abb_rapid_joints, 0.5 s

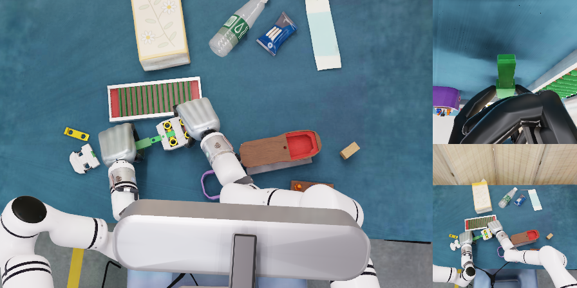R joints 85 -111 16 -62 -9 43 -42, 446 95 46, -25 59 -77, 93 38 -1, 73, tips -28 89 128, -40 147 140, -43 79 92, -54 79 74, -68 84 61. L joints -55 -102 -12 -95 6 89 41, 403 204 46, 24 -60 -77, 92 38 -1, 21, tips 29 97 115, 53 118 134, 49 78 87, 63 78 74, 72 83 55. Camera 209 1 1117, 19 1 -98, 3 -100 0
T_ROB_R: MoveAbsJ [85.2,-111.4,16.4,-61.9,-9.2,43.3,-42.0], vmax, fine, tool0;
T_ROB_R: g_MoveTo 73.1;
T_ROB_R: Set_thumb [-28.4,89.0,128.2];
T_ROB_R: Set_index [-40.4,146.9,140.1];
T_ROB_R: Set_middle [-42.7,79.3,92.4];
T_ROB_R: Set_ring [-54.3,78.9,74.1];
T_ROB_R: Set_little [-68.4,84.2,61.4];
T_ROB_L: MoveAbsJ [-54.5,-101.8,-11.9,-95.4,5.6,89.3,40.8], vmax, fine, tool0;
T_ROB_L: g_MoveTo 21.0;
T_ROB_L: Set_thumb [29.0,96.8,115.2];
T_ROB_L: Set_index [53.2,117.5,134.1];
T_ROB_L: Set_middle [49.4,78.0,86.6];
T_ROB_L: Set_ring [63.2,78.2,73.9];
T_ROB_L: Set_little [72.2,83.5,54.6];

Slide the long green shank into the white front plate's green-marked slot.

T_ROB_R: MoveAbsJ [85.3,-111.4,16.4,-61.9,-9.2,43.3,-42.0], vmax, fine, tool0;
T_ROB_R: g_MoveTo 51.7;
T_ROB_R: Set_thumb [-28.6,88.4,128.8];
T_ROB_R: Set_index [-40.5,146.7,140.1];
T_ROB_L: MoveAbsJ [-57.1,-104.2,-14.1,-92.8,3.5,89.3,42.3], vmax, fine, tool0;
T_ROB_L: g_MoveTo 0.0;
T_ROB_L: Set_thumb [29.3,96.3,115.9];
T_ROB_L: Set_index [53.1,117.4,134.1];
T_ROB_L: Set_ring [63.2,78.2,73.8];
